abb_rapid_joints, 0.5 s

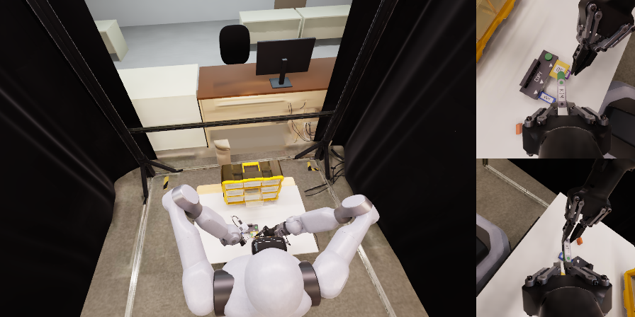R joints 29 42 -113 111 19 8 -4, 315 -30 95, 8 73 -68, 82 34 46, 8. L joints -45 -73 121 -122 -112 8 -28, 310 40 86, 17 -25 -95, -88 -47 -3, 18. Camera -80 74 1383, 63 -3 -78, -9 -100 -3
T_ROB_R: MoveAbsJ [29.1,42.5,-112.9,111.1,18.8,7.8,-4.1], vmax, fine, tool0;
T_ROB_R: g_MoveTo 7.9;
T_ROB_L: MoveAbsJ [-45.2,-72.6,121.2,-122.2,-112.0,8.4,-28.0], vmax, fine, tool0;
T_ROB_L: g_MoveTo 17.7;

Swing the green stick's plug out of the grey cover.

T_ROB_R: MoveAbsJ [31.4,46.1,-110.5,106.2,28.6,11.6,-19.1], vmax, fine, tool0;
T_ROB_R: g_MoveTo 0.0;
T_ROB_L: MoveAbsJ [-39.7,-74.0,118.5,-126.9,-110.1,6.4,-45.4], vmax, fine, tool0;
T_ROB_L: g_MoveTo 3.0;
